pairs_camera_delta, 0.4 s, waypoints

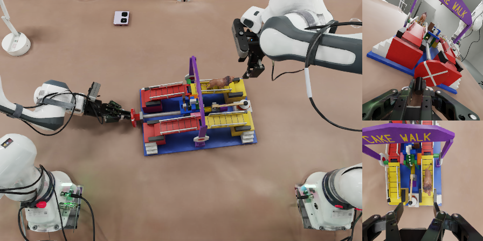R 222 -185 882, -17 41 90, -14 -91 39, 66. L -231 -20 1070, 93 22 28, 9 60 -79, 17. Camera 1027, -1 -35 -94

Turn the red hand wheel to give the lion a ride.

R: position x=+0 y=+0 z=+0 grip=-1 | L: position x=-3 y=-22 z=+13 rotation rx=+0.7 ry=+0.1 rz=-0.8 grip=-17
